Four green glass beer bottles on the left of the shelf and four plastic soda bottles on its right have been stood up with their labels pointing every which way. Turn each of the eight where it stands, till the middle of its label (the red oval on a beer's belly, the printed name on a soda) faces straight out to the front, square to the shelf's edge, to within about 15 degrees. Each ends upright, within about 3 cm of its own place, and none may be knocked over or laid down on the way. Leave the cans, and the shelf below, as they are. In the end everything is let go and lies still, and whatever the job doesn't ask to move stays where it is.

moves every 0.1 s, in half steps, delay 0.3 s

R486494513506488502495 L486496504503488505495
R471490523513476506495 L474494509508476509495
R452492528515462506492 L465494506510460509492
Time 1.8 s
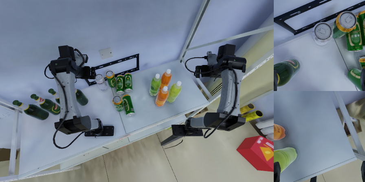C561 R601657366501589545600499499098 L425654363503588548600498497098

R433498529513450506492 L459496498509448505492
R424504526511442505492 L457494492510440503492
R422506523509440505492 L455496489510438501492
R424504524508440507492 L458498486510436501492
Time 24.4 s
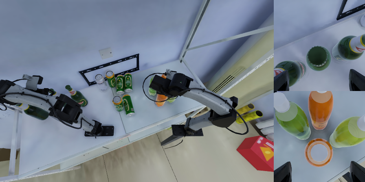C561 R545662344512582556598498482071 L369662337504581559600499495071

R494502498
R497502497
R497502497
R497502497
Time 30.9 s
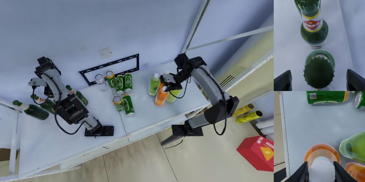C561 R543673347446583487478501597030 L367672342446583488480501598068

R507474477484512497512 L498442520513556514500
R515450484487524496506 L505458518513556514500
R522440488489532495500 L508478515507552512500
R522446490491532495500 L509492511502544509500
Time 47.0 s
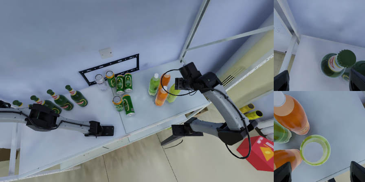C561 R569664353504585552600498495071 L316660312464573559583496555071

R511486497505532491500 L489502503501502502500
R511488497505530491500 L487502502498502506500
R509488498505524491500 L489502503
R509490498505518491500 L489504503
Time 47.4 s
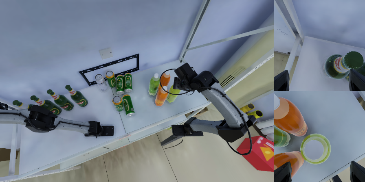C561 R568664352510585551599498483071 L314659311463572559583497556071

R510488501505512491500 L491506504
R512488501505508491500 L491506504
R513488504503506488500 L491506504
R513488504503504488500 L493506504
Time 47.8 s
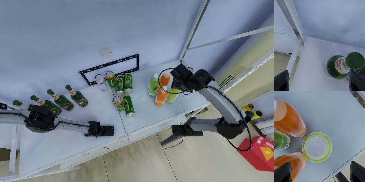C561 R567664351515585550596499474071 L314659311462572559583498556071

R513488504503502488500 L493506504
R513488504503502488500 L493506504
R513488504503502488500 L493506504
R513488504503502488500 L493506504
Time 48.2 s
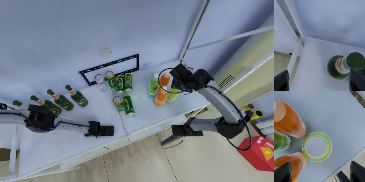C561 R567664351515585550596499472071 L313659311462571559583498556071

R513488504505502489500 L493506504
R513490504505502489500 L493506504
R510492503503502490500 L493506504
R508492502502500492500 L493506504
R508492502502500492500 L494506505
R508492502502500492500 L494506505
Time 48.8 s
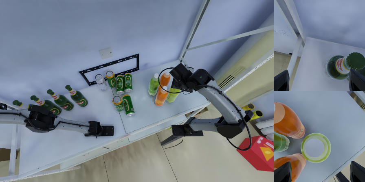C561 R568664351517585550596498471071 L313659311462571559583498556071

R508492502502500492500 L496506505
R508494502502500492500 L496506505
R508494502502500492500 L495506503
R508494502502500492500 L497508503
R508494502502500492500 L496506505
R508494502502500492500 L496508505
R506494502502500494500 L496506505
R504496501 L497506503
L497506503
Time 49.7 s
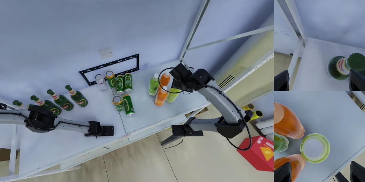C561 R568663351518584551596497471071 L313659311461571558583499556071

L496506505
L496508505
L497506503
L499506504
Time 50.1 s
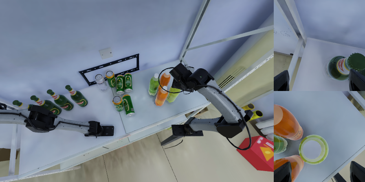C561 R569663352519584551596496471071 L313659311461571558583499556071

L499506504
R482504511502496507500 L493504504497498503500
R464510523504490516500 L488500505493496508500
R463522533504492516495 L506500514493496508500
R471536535502494513495 L527484522492496512500
R484548533499498510492 L544472536496498515500
R494552529498500508492 L544466542497498518500
R499542525499502504492 L531484544498498514495
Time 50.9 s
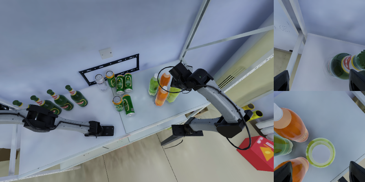C561 R566663354515583554596500473068 L312666310463574556582498558071

R505530518500502500492 L519506543499496510495
R504518507498502499492 L501528540500498506492
R507516496494502498492 L490540535501498504492
R506514493494502498492 L487522530503500505492
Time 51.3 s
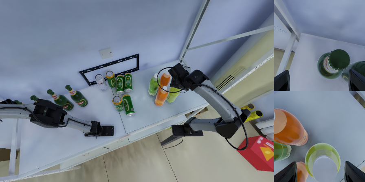C561 R567670358516583553596500471056 L321665317461574555582501557068

R506514493496502499492 L494508527507502506492
R503514497496500499492 L499496516505502504492
R501512498496498499492 L507496506504502501492
R491512502497486503492 L505490504501500502492
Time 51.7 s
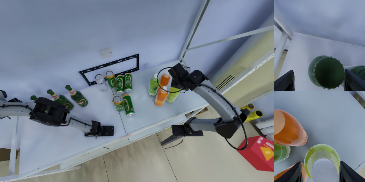C561 R567670358517583553596499471044 L321673322463575555583499556057

R479512506497476510492 L505492506501502502492
R474510505499460510492 L503490505501500502492
R468508503499448512492 L499490502499498504492
R466506501499440512492 L489488495498486508492
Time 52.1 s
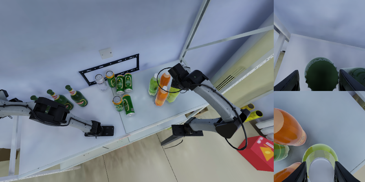C561 R567671358517583553596498473033 L322673324464574557583498556046

R465504500499434510495 L476486489495474511492
R464504496501430511506 L475484485495458511495
R464504494501426511500 L472480481494446513495
R465502492502426509500 L475480478496438513506
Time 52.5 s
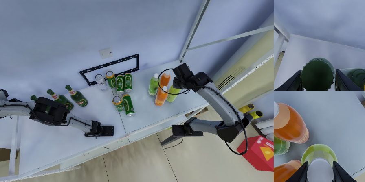C561 R567671359507583555600498490029 L322673324463574556582497557039

R467502492502426509500 L478480475497434512500
R468506487500426508500 L479480471499430510500
R470508481497424510500 L482478468499428510500
R470512473495424509500 L487480467499428510500
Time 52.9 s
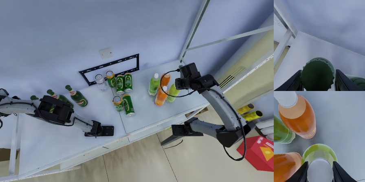C561 R567671359491584554598498519029 L321673325453574547570499572039

R472514467491424508500 L492478469500428508500
R472514467491426508500 L494482471500428508500
R473512469491428508500 L496484470500426508500
R475512470493430510500 L508492465495426503500
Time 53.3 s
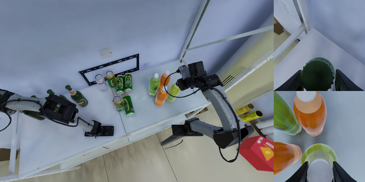C561 R567671358476584549589499545029 L320674324441574531546500589039

R477510471493430510500 L519500462492428498500
R478510469493430510500 L521500462492428498500
R477508471493432510500 L521500462492428498500
R479506471495434511500 L518498466490430497500
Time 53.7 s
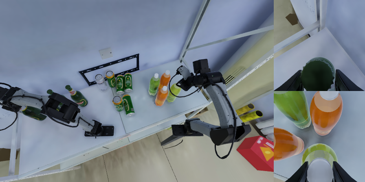C561 R566671358464584540573499569029 L320674323434574512518500598039

R482506470495434511500 L517498470490432499500
R484506468493436510500 L517498472489434501500
R486504471493436510500 L518498468489434501500
R487504473493442510500 L516496465487434500500
